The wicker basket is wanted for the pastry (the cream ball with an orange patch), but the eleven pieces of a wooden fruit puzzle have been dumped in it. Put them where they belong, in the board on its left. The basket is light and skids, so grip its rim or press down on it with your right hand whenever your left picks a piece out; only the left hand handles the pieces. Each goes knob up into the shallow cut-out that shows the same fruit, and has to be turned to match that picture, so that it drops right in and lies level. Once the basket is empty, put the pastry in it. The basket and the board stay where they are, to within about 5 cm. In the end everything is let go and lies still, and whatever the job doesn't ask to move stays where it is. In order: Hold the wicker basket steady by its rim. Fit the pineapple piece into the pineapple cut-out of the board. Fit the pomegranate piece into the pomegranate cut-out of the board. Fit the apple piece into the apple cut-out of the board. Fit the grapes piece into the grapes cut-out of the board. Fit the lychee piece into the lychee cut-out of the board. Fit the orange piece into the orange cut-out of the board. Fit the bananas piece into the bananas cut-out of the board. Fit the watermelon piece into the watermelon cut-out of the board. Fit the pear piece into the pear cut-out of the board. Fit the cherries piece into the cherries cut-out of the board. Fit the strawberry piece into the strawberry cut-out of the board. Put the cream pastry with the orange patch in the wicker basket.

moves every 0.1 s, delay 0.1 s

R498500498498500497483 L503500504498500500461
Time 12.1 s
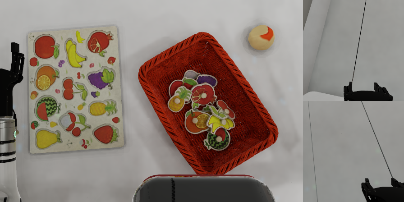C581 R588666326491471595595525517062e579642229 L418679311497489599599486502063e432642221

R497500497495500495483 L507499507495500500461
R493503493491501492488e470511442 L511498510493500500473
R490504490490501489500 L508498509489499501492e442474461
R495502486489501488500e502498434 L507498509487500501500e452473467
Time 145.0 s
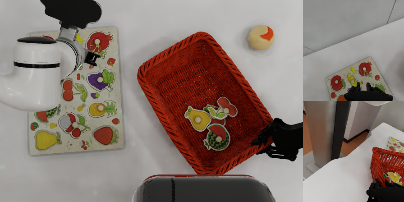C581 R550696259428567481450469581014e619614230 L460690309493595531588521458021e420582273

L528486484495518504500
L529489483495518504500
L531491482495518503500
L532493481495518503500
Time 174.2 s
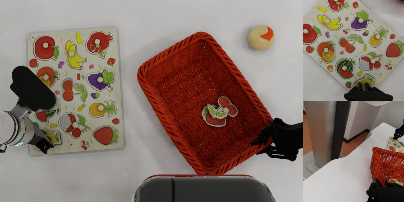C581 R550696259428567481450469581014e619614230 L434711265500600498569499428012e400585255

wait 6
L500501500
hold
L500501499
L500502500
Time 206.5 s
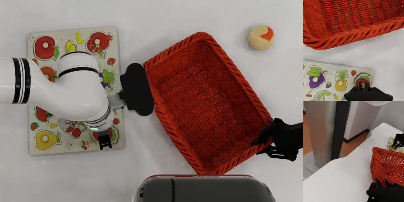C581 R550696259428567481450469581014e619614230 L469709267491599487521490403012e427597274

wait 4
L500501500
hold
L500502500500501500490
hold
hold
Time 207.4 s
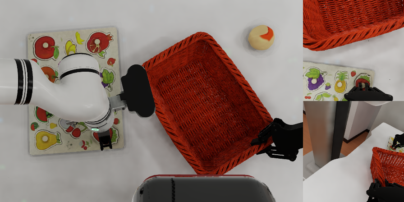C581 R550696259428567481450469581014e619614230 L469710267490599487520489403012e428598274

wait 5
L500501500
hold
L500501500
L500502500
L500502500
hold
L500502500
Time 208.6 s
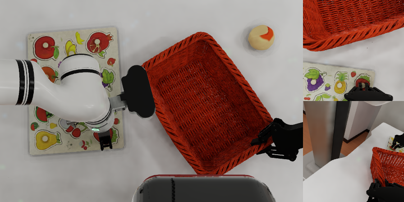C581 R550696259428567481450469581014e619614230 L469711267490599487520489403012e428599274

hold
hold
L500500500
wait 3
R500500500500500500527 L500500500500500500514
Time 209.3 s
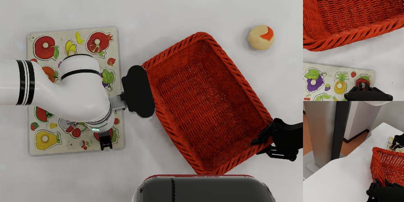C581 R550696259428567481450469581014e619614230 L469711267490599487520490403012e428599274

R500500500500500500527 L500500500500500500509
R500500500500500500519 L500500500500500500507
hold
hold
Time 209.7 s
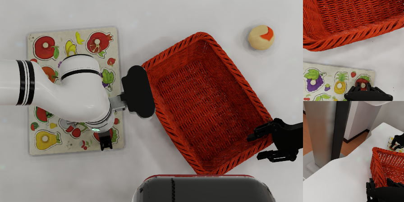C581 R550696259428567481450469581039e619614230 L469711267490599487520489403021e428599274

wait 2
L500494500
L500488500
R507487502500500500523 L496482502501496500500
R514474504500500500523 L492480503502493500500
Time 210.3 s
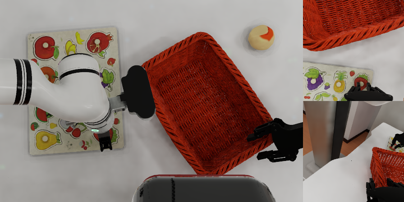C581 R551695259428567481450469581047e620612230 L469707266491599487522489403021e426596273

R513472511500503496515 L486482505503489501500
R508476516499505492500 L482484505504485501500
R506483528499506489500 L478486505504484501500
R507489536499507487500 L478488505504484500500
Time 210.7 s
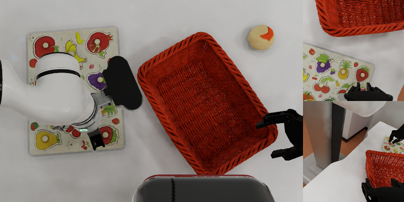C581 R554685265433572483453476585061e623605232 L463701267493599490540494408021e419591271

R504494528500505490500 L484492504503489500500
R504497528501506490500 L484492503502489500500
R506499533499508488500 L483491504503486499500
R503498530501506491500 L483493504503488500500
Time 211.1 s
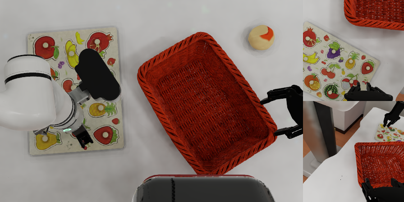C581 R556683277444582488460486591061e622599240 L456697268495600492556497417021e411586267

R503500530501506490500 L483493503502488500500
R506502533500509488500 L482492503503486499500
R503499532502506491500e490498518 L482494503502488500500e483495483
R503502529502506491500e488501518 L482494503502488500500
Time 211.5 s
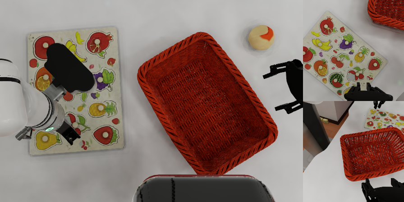C581 R558683289455589494469490594061e619595249 L450695269497600495569499428021e404583261

R503505531500509489500 L480493502502486500500
R501503528501507492500 L482494501502489500500
R500503529502507492500 L483494503503488499500
R503507532501510489500 L481494503503485499500
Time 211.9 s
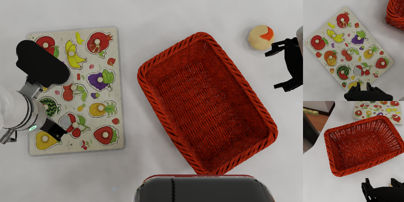C581 R560685300467594498480495598061e613595257 L444692270499600497580499441021e399580254

R500504529502506492500 L481495503502488500500
R499506527503506493500 L480494503501491499500
R503509527502509491500 L478493503501491499500
R500508527503507492500 L475494503501491500500
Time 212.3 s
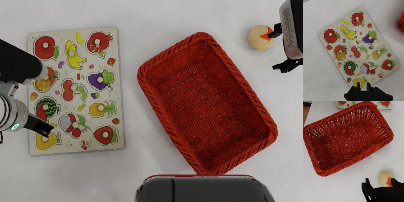C581 R562688312479598504493494600061e606595264 L435690271500600499589500453021e395576248

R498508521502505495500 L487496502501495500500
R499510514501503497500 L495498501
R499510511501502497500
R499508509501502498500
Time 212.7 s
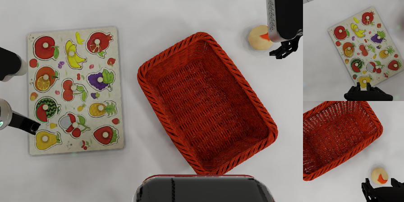C581 R562692318486599507498493600061e600596268 L432690271500600500590500457021e394573245

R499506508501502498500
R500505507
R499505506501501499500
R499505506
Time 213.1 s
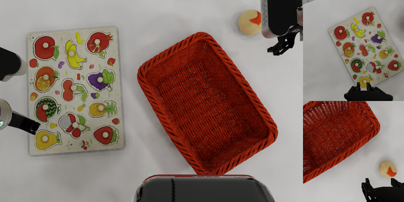C581 R562694321488599508500492600061e597597270 L432689271500600500590500457021e394573245

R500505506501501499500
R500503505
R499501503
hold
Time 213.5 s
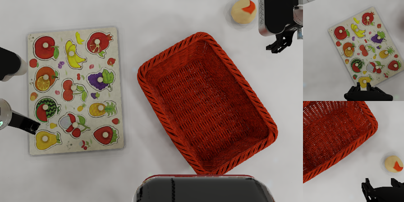C581 R562695322489599509501491600061e596598270 L432689272500600500590500457021e394573245

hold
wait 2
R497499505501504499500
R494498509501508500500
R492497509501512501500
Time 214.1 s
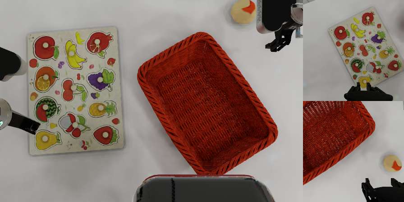C581 R561695324490599510507491599061e595598271 L432689272500600500590500457021e394573245

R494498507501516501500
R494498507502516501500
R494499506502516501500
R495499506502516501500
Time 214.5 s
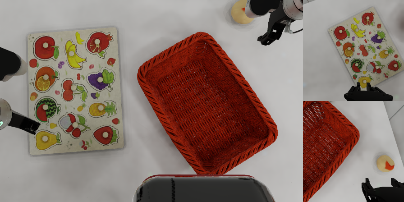C581 R559694327491599514532489594061e593597272 L432689272500600500590500457021e394573245

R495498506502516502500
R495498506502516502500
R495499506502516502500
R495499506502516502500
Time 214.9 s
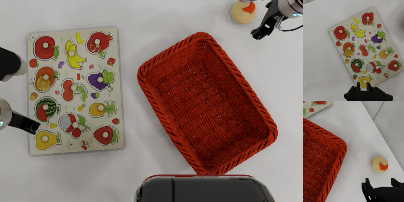C581 R557694329493598519555488583061e593597272 L432689272500600500590500457021e394573245

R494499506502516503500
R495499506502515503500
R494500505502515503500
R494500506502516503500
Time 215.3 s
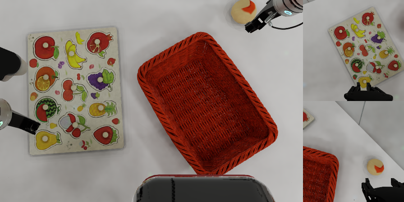C581 R556693332494597523574489566061e592598272 L432689272500600500590500457021e394573245

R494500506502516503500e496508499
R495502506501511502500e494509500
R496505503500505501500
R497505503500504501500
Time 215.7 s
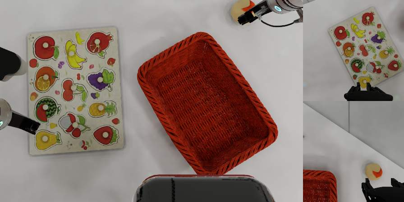C581 R554694334495596526584490553061e590600272 L432689272500600500590500457021e394573245

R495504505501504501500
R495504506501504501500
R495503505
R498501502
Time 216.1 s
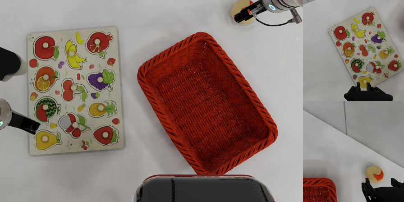C581 R553696336496596527587490549061e587602273 L432689272500600500590500457021e394573245

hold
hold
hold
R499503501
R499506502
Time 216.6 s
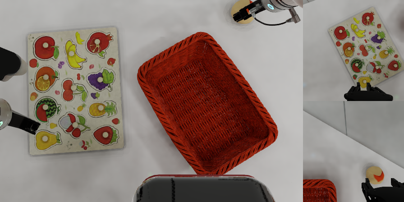C581 R552696337495596527587490549061e586602273 L432689272500600500590500457021e394573245

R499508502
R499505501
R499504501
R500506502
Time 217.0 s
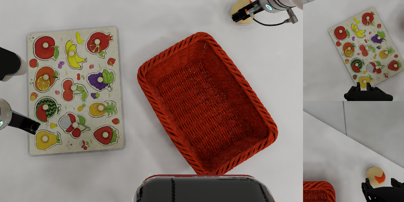C581 R552698337495596527587490549061e585603273 L432689272500600500590500457021e394573245

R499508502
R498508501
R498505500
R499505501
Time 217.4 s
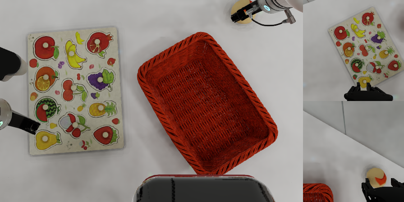C581 R552701338495596527587490549061e583605273 L432689272500600500590500457021e394573245

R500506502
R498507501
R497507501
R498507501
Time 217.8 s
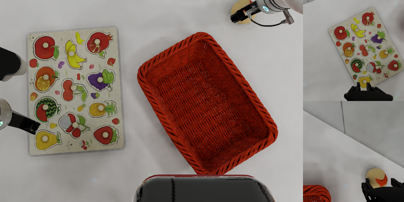C581 R552703339496596527587490549061e582606273 L432689272500600500590500457021e394573245

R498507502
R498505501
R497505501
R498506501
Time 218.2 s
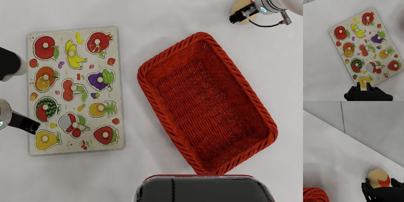C581 R552706339496596527587490549061e579607273 L432689272500600500590500457021e394573245

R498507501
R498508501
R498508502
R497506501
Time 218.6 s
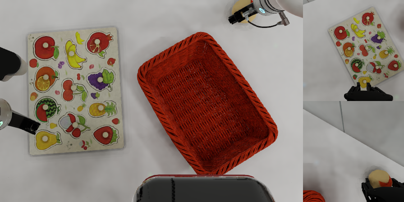C581 R552709340496596527587490549061e577609273 L432689272500600500590500457021e394573245

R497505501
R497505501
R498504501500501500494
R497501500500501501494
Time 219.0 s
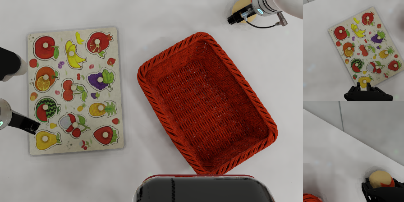C581 R552711341496596527587490548060e574610273 L432689272500600500590500457021e394573245

R498500500500500501489
R500500500500500500489
R501500500500501500489
R501500500500500500489
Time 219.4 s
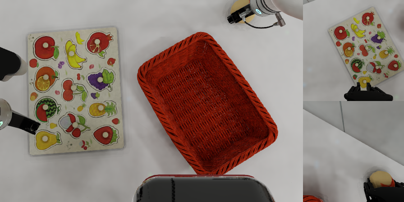C581 R551711341495596527587491548050e574610273 L432689272500600500590500457021e394573245

R501500500500500500489
R501500500500500500494
R500500500500500500494
R500500500500500500494
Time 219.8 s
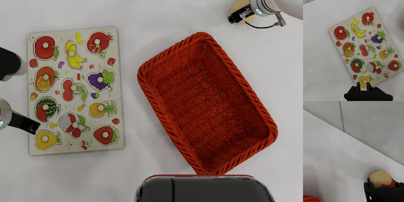C581 R551711341495596527587491548050e574610273 L432689272500600500590500457021e394573245

R500500500500500500504
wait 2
R500497500
R500495500
R501489500
R502484500
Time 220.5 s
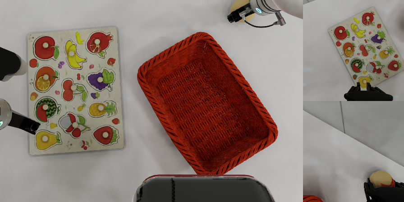C581 R551708340495596527587491548050e576608273 L432689272500600500590500457021e394573245

R501477497
R500473493
R495468484500498499500
R492466477500497499500
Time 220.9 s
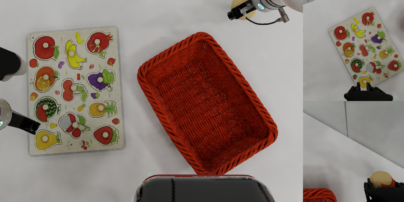C581 R548698337494596527587491548050e583603273 L432689272500600500590500457021e394573245

R488467470500496499500
R488469467500497498500
R487476468500497499500
R488482472501497499500e507499498
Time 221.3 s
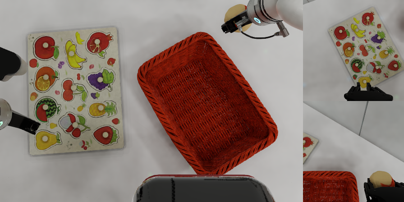C581 R541686323493596526585492552050e590598273 L432689272500600500590500457021e394573245

R489486475500497499500e503502498
R487490473
R484492470500498500500
R484492471501496500500
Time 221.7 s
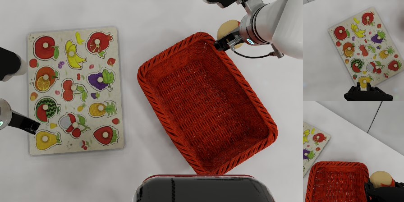C581 R535681312493596527584491554050e591597273 L432689272500600500590500457021e394573245

R485498471500497499500
R483503470500497499500
R482504470500496499500
R484511473500497500500e488519498
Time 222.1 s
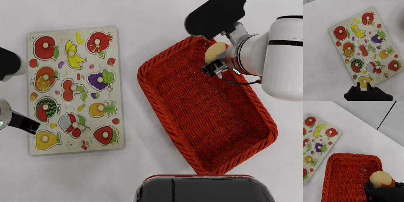C581 R529681300492596526581491557050e588600273 L432689272500600500590500457021e394573245

R485519475500497500500e488525495
R487523474
R489526480500497500500
R491530486
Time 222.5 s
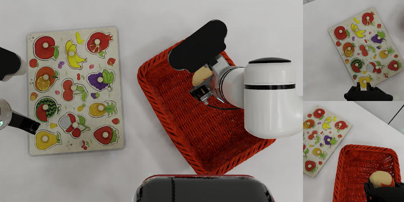C581 R524689291492596527579490560050e584607272 L432689272500600500590500457021e394573245

R492529488500498500500
R494518492
R496515496
R498516499
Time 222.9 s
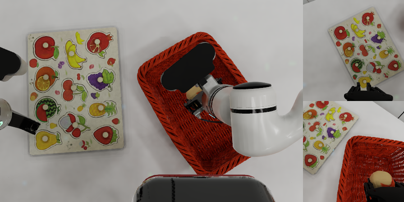C581 R522698288491596527578490561050e582613269 L432689272500600500590500457021e394573245

R499516498e501514491
R498513498e501513492
R498511498499500501500
R498509498
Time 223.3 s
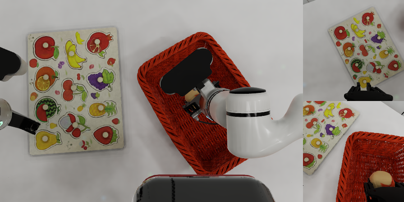C581 R522704288491596526578491562050e582617267 L432689272500600500590500457021e394573245

R499508499
R499508499
R499508499500499500500
R499507499
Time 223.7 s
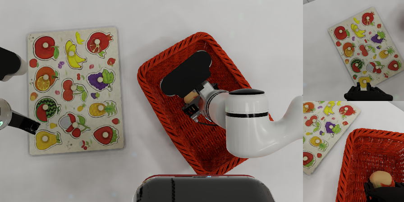C581 R522707287491596526578491562050e582618266 L432689272500600500590500457021e394573245

R499504500
hold
hold
hold
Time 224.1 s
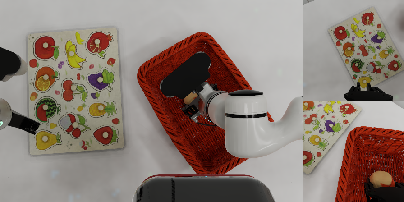C581 R522708287491596526578491562050e582619265 L432689272500600500590500457021e394573245

R499500500500500500514
R499500500500500500513
R500500500500500500510
hold
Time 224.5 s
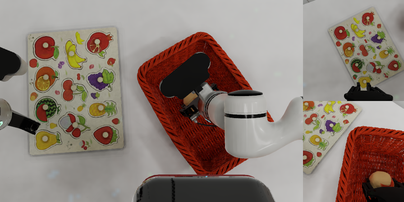C581 R522708287491596526578491562061e581619265 L432689272500600500590500457021e394573245

hold
hold
hold
R500496499
R501491498
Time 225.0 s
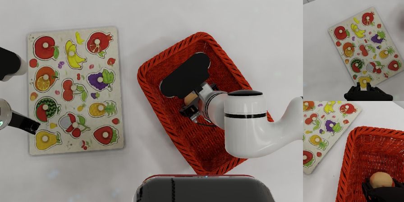C581 R521707287490596526578491562061e582618266 L432689272500600500590500457021e394573245

R502483496
R504478494
R505473497
R507471500
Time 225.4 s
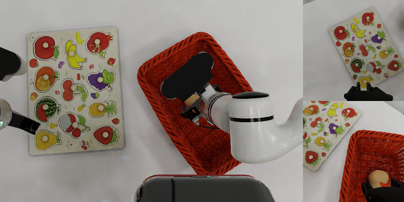C581 R522699285490596525578492563061e584616267 L432689272500600500590500457021e394573245

R516468503e513489502
R525467503e521488499
R535472503
R538476503
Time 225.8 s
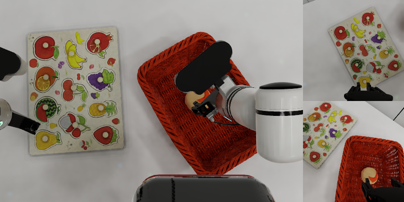C581 R530686286489596526577492563061e590611267 L432689272500600500590500457021e394573245

R532484503
R523492502
R515495500
R511496500
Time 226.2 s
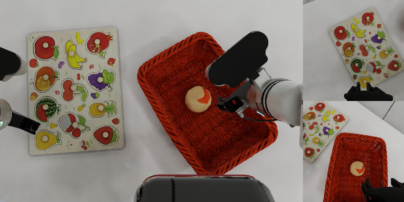C581 R539681287491596526578491562061e599606265 L432689272500600500590500457021e394573245

R508497500
R507497500
R507497500
R507497500e506501495
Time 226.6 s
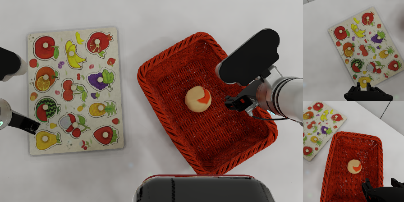C581 R542680287491596526578491562061e602604263 L432689272500600500590500457021e394573245

R507498500e506502495
R505499499
R502500498
hold
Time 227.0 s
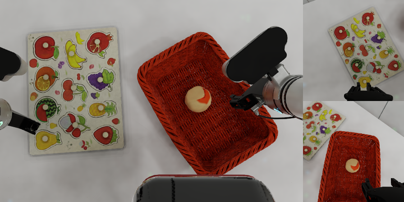C581 R544679287490596526578491562061e604604262 L432689272500600500590500457021e394573245

hold
hold
hold
hold
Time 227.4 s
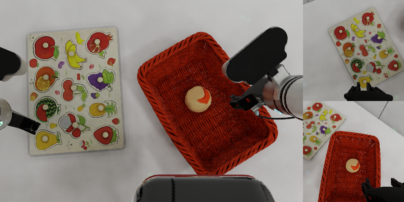C581 R544679287490596526578491562061e604604262 L432689272500600500590500457021e394573245

hold
hold
hold
hold
